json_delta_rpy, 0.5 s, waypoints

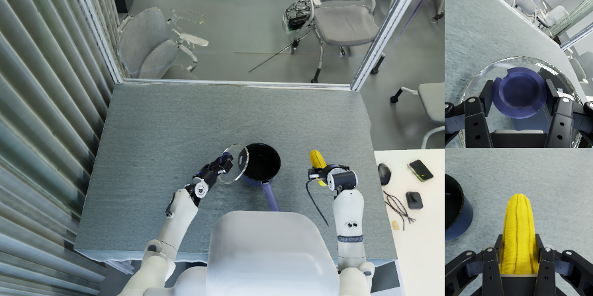R 493 -304 166, 58 3 -82, 15 -99 6, 46. L 557 43 101, 80 -50 -33, -17 -72 67, 62. Camera -16 34 1227, 48 2 -88, 3 -100 0

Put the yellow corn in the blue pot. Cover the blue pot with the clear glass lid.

{"right": {"position": {"x": 13.4, "y": 60.9, "z": 2.7}, "rotation": {"roll": -0.1, "pitch": 4.7, "yaw": 9.3}, "grip": 0.01}, "left": {"position": {"x": -9.6, "y": 72.0, "z": 61.2}, "rotation": {"roll": 21.6, "pitch": -1.0, "yaw": -2.3}, "grip": 0.23}}
